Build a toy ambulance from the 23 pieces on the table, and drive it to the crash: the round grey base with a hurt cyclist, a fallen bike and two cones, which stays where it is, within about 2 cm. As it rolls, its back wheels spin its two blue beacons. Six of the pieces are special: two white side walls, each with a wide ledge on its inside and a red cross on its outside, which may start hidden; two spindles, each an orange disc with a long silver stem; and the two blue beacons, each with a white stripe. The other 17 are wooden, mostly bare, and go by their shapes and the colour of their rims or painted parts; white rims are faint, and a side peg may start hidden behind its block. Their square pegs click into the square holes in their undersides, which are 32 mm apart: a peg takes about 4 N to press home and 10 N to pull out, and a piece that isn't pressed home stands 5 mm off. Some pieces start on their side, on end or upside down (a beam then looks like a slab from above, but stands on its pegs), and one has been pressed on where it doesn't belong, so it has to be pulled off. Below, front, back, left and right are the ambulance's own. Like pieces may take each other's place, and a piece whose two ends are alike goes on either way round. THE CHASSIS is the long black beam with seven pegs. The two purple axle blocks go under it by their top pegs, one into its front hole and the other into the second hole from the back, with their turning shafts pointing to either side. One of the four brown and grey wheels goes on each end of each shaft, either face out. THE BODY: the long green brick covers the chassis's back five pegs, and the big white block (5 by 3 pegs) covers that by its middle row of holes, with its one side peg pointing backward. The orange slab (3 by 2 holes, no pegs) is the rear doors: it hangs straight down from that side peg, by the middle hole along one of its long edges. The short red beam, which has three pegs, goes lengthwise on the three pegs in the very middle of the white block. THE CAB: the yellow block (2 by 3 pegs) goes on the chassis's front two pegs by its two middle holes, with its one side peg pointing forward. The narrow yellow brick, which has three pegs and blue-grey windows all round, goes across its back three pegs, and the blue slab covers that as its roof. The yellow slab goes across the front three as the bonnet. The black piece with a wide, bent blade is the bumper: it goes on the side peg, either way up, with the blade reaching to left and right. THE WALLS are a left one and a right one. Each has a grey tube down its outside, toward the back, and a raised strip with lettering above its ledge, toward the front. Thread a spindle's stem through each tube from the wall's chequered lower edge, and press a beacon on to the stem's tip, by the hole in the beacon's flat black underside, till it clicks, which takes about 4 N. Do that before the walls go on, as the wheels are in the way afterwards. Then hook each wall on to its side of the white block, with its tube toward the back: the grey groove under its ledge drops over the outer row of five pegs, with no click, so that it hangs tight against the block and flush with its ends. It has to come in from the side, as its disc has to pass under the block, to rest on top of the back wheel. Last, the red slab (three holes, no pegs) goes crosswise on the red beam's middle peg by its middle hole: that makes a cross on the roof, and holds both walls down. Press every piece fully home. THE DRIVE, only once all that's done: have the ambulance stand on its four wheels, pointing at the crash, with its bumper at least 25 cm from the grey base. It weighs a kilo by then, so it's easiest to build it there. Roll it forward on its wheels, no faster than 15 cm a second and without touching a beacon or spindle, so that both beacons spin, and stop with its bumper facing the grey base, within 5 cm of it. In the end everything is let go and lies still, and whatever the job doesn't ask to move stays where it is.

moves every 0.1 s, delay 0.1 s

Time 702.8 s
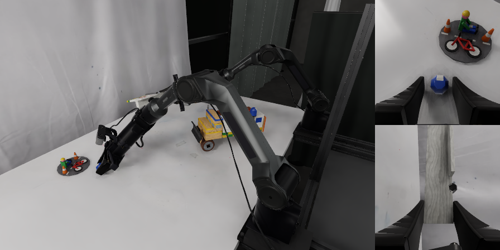C528 R472594490402521499479405524038 L430622400432571483474498597027

L500500500500500500473
L500500500500500500477
L500500500500500500477
L500500500500500500477
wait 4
L500486499
L501473499
L509470511500506499490
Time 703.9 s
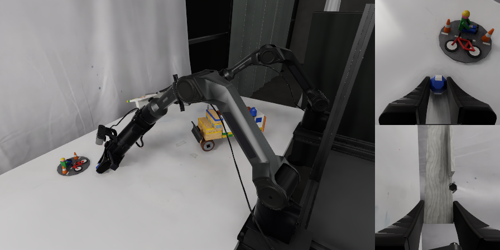C528 R472594490402521499479405524038 L430620400432572484475498597023

L516470523501511498490
L518478526501512498490
L525488532502516497490
L529492536503518496490
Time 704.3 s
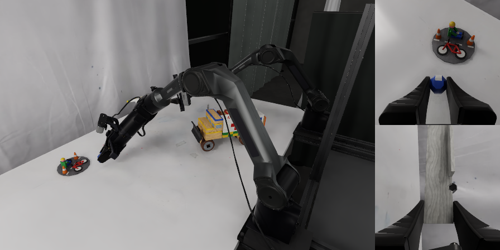C528 R472594490402521499479405524038 L433613405432573491484498599023

L527493533503516497490
R504499513499505497490 L528491533503517498490
R508498525498510494490 L531490534503518498490
R509498528498511493490 L528491530503517498490
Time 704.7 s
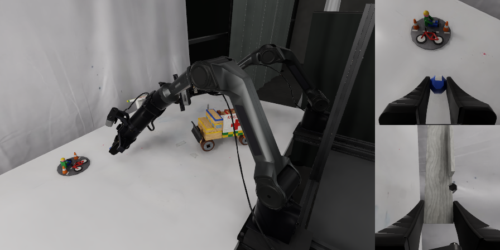C528 R473594491403522501479405525038 L441611415434575505502495600023

R513500534496513491490 L530489532503517499490
R517502536495514490490 L533488532503518499490
R517504532495512490490 L531489529503516499490
R520504529494512490490 L533488530504517500490
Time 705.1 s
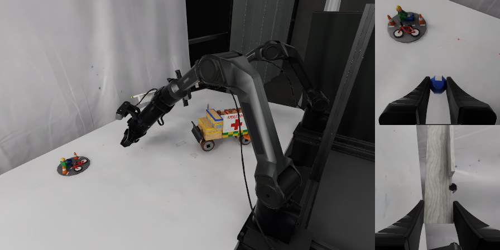C528 R477593501406531513474409532038 L449609424437575518520493598023

R523504527493512489490 L535487530504518500490
R522505523492511489490 L532487527504517500490
R524505522492511489490 L534485528504517501490
R526505520491512488490 L537485528505518501490
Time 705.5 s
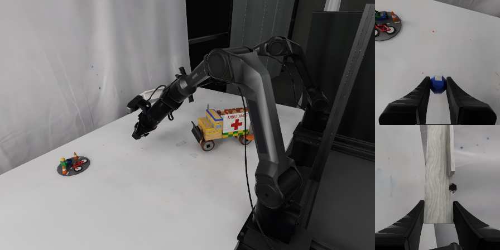C528 R484593507411541521469414541038 L458606431441575532536489593023

R524506517492511489490 L535486525505516502490
R526505515490510489490 L536484525505517503490
R528505513488509488490 L538483525506517502490
R527505512489507489490 L535483522505516502490
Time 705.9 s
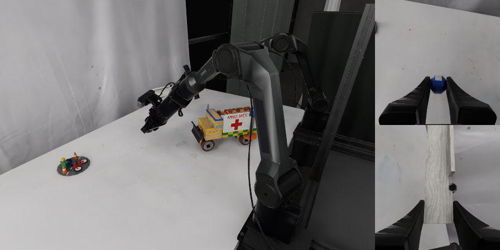C528 R490593511418551526466421551038 L467603437446572543550486586023

R528504507488505489490 L537481522506517503490
R529504503486505489490 L540481521506517504490
R527504501488504489490 L537482519506516503490
R529503497488504489490 L539480519507516505490
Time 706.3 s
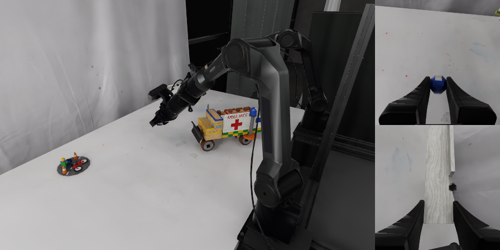C528 R500592512427564523461433564038 L479598444453568557565483574023

R531503494486504489490 L540478518508517506490
R528503494487503490490 L537479515507515506490
R528501490485502490490 L539478514508515507490
R530500486484501490490 L541477513509515507490
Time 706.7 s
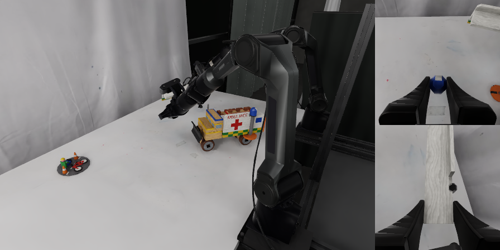C528 R508591510434573516458446573038 L489593448461562568578483561023

R528500486485500491490 L537478512508513507490
R529498482485499491490 L538475511509513507490
R529496478484498491490 L540473509510514508490
R527496479485497492490 L536475507510513507490
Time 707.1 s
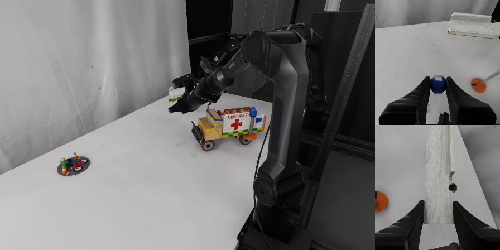C528 R516589504439579504456462581038 L501587451467554577587484547023

R527494476484496492490 L538474506510513507490
R528492473483495493490 L539473504511513508490
R526493475485495493490 L536475503510512508490
R526490472484494494490 L536473502511512508490
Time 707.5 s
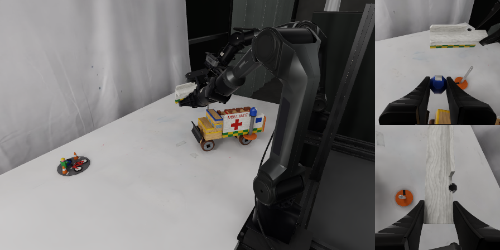C528 R524585496444582489451478585038 L512581453475544586593488533023

R527487469484493495490 L537471500512512508490
R525488471485493495490 L534473499511511508490
R521497474487493496490 L534472497512510509490
R517506479489494497490 L532473495512509508490
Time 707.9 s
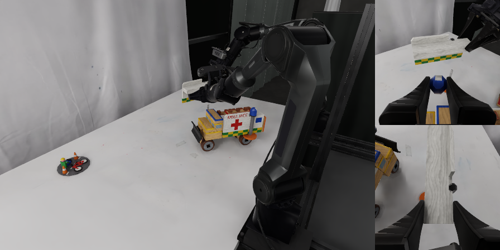C528 R530580488447581475447491584038 L522574452483534592598493521023

R514511483491495497490 L530475494511508508490
R511509488493496497490 L522480496509506506490
R508505492495497498490 L518482496508505505490
R506503495497497498490 L516484495507504504490
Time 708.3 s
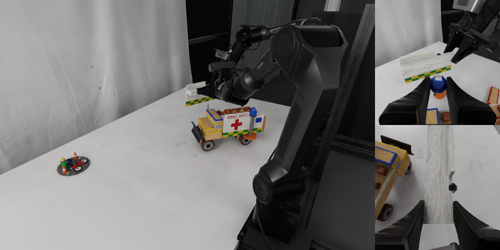C528 R532582485448579469445497583038 L529569451488525596599499513023

R505503496498497498490 L516484494507503504490
R505503497498498498490 L514485495507503504490
R505503497498498498490 L511487495506502503490
R504502497498498498490 L510487496506502503490
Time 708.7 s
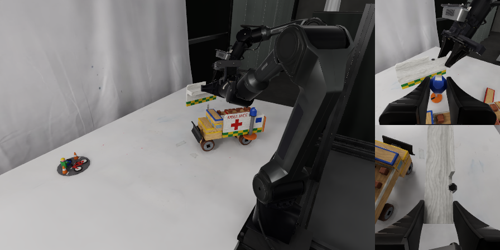C528 R533582484448579468444497583038 L533566450490521597600502510023

R503502498 L510488496506502502490
R501502499 L510488496506502502490
L509489496505502502490
L507491497504501502490
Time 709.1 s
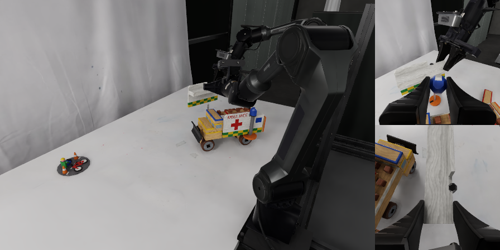C528 R534582484450580466443499582038 L535564449492516598600504507023

L505493497503501501490
L504494498
L503494498
L503494498
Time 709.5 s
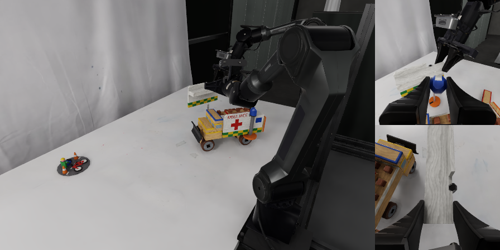C528 R534582484450580466443499582038 L536564449492516598600505507023

L503494498
L503495499
L502497500
hold
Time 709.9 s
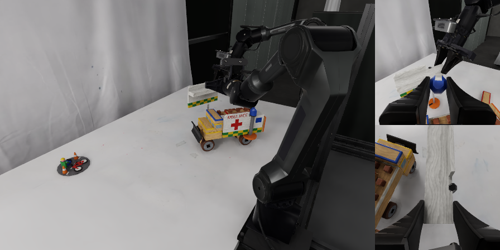C528 R534582484450580466443499582038 L536562448493514599600505506023

hold
hold
hold
R500500500499500500490
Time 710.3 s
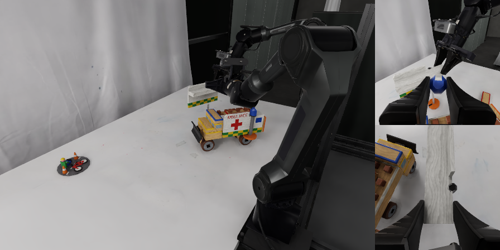C528 R534582484450580466443500582038 L536562448493514599600505507023

R500501500497500499490
hold
hold
hold
hold
